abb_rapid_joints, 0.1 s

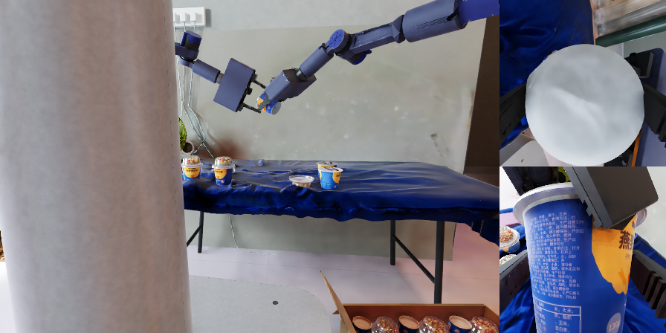R joints -28 60 45 -97 49 31 -32, 499 -100 255, 52 67 -53, 84 -52 16, 68. L joints 11 111 -70 -55 -52 61 -9, 508 -76 269, 11 -89 -45, -14 -46 88, 71. Camera -411 -202 217, 97 18 -18, 18 -98 0
T_ROB_R: MoveAbsJ [-28.5,60.3,45.3,-96.6,49.3,31.5,-31.7], vmax, fine, tool0;
T_ROB_R: g_MoveTo 67.6;
T_ROB_L: MoveAbsJ [10.8,111.1,-70.1,-54.9,-51.6,60.8,-9.2], vmax, fine, tool0;
T_ROB_L: g_MoveTo 71.4;

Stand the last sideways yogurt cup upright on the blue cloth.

T_ROB_R: g_MoveTo 82.0;
T_ROB_L: g_MoveTo 67.7;
